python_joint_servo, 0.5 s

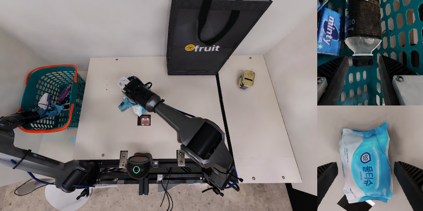R joints 47 122 -102 -2 59 10, 333 78 197, 20 17 -96, 65 -76 0, 93. L joints 53 135 -78 -54 60 84, 351 484 64, 50 -50 -71, -2 -82 57, 48. Camera 112 -43 812, 30 0 -95, -1 -100 0
right.servo_j([0.828, 2.135, -1.772, -0.043, 1.031, 0.173])
right.gripper.move(0.093)
left.servo_j([0.918, 2.359, -1.358, -0.948, 1.043, 1.459])
left.gripper.move(0.048)

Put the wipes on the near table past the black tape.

right.servo_j([0.825, 2.169, -1.754, -0.036, 0.978, 0.172])
left.servo_j([0.894, 2.394, -1.336, -0.991, 0.999, 1.501])
left.gripper.move(0.047)
